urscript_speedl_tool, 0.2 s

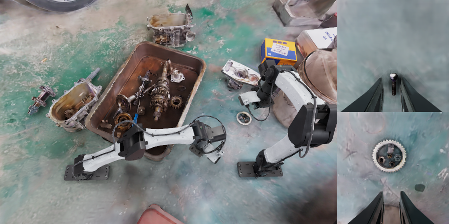R 416 803 457, 1 100 -1, -23 1 97, 22. L 160 912 274, 19 98 4, -63 15 -76, 24. Camera 928, 0 88 47, 100 0 0

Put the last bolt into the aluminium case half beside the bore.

speedl(in_tool([0.000, 0.000, 0.000, 0.00, 0.00, 0.00]), a=5) # right
rq_move(201) # right
speedl(in_tool([-0.001, -0.003, -0.001, 0.00, 0.00, 0.00]), a=5) # left
rq_move(203) # left
